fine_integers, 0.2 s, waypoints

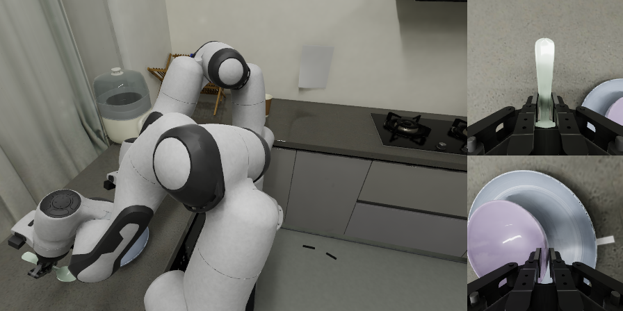R 413 -58 55, 16 31 -94, -28 -90 -34, 10. L 481 181 140, 50 0 -87, 0 -100 0, 15. Camera -114 472 816, 18 -79 -58, -97 -22 0
41321,-5754,5531,-27660,4409,-1643,1038,48107,18147,14022,-30321,41,-8153,1524

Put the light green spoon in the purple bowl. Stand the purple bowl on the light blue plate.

41204,-5883,5525,-27692,4306,-1503,2949,48107,18147,14022,-30321,41,-8153,19
